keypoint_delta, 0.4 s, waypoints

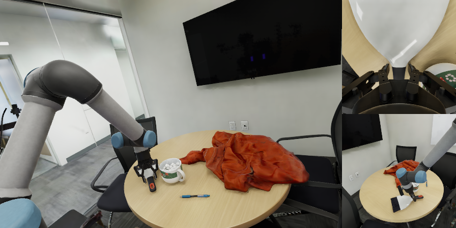R -241 533 792, 8 95 -30, 96 1 27, 48. Camera 561, -6 25 97, 97 23 0

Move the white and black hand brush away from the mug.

R499501502548501513456500487
